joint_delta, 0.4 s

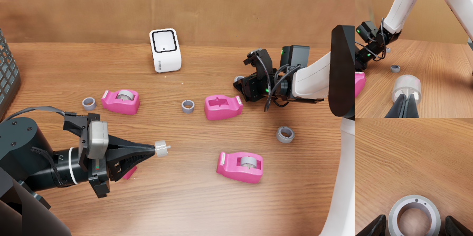R joints -6 131 75 14 -31 -24, 547 -219 14, 70 45 -56, 54 -84 -1, 51. L joints -21 72 6 62 54 1, 198 25 180, 25 -97 -1, -97 -25 2, 3. Camera -22 -31 545, 63 1 -78, 2 -100 0

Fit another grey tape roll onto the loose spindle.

R499500500500495495486 L500500500500500500497
